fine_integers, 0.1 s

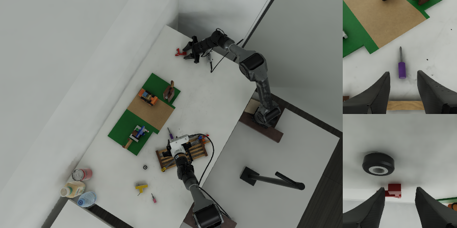R 510 -400 21, 56 41 -71, -57 82 3, 40. L 331 40 49, 54 -45 -71, -64 -77 1, 36. Camera 291 131 1440, 8 -14 -99, -86 -50 0
51025,-39981,2073,-6958,22872,3229,3954,33107,4019,4886,25261,-9089,10336,3551

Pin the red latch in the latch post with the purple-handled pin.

51490,-40358,1943,-6916,22853,2965,0,33106,4021,4880,25256,-9097,10349,3684
